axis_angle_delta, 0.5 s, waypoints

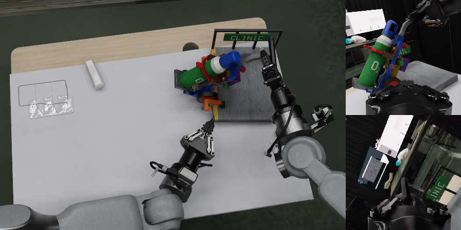R 630 -274 217, 99 9 -12, -8 -43 -90, 15. L 516 -138 96, 80 -56 -22, -60 -77 -19, 0. Camera 107 29 1270, 35 -5 -94, -14 -99 0

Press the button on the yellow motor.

right position: 0.0 -0.1 0.4; rotation: 0.21 0.47 0.86 0.2; gripper: 0.8
left rotation: -0.02 0.98 0.18 0.1
